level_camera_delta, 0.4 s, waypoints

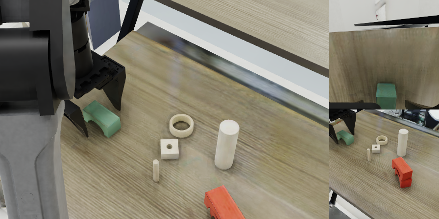R -106 588 488, 1 100 -2, 64 1 76, 73. Camera 610, 0 76 65, 100 0 0

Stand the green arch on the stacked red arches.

R500500500500500500444
